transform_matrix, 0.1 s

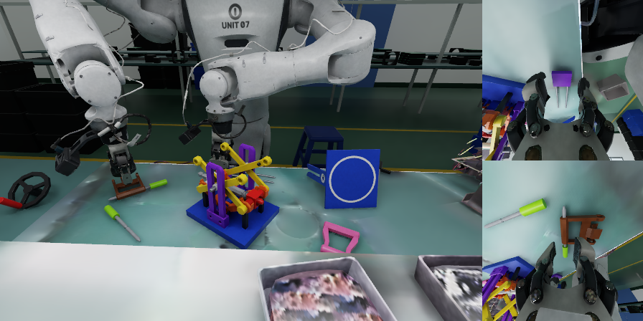R 341 -283 62, -5 -3 -100, -83 -56 5, 34. L 216 -37 33, -1 0 -100, -96 28 1, 58. Camera 844 18 394, -87 0 -49, 0 100 0
right matrix: 0.562 -0.826 -0.045 0.341 -0.827 -0.561 -0.031 -0.283 0.000 0.055 -0.998 0.062; gripper: 0.034
left matrix: -0.282 -0.959 -0.008 0.216 -0.959 0.282 0.003 -0.037 -0.001 0.009 -1.000 0.033; gripper: 0.058

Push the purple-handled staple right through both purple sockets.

right matrix: 0.562 -0.826 -0.046 0.341 -0.827 -0.561 -0.032 -0.283 0.000 0.056 -0.998 0.062; gripper: 0.033
left matrix: -0.280 -0.960 -0.009 0.216 -0.960 0.280 0.002 -0.037 0.001 0.009 -1.000 0.024
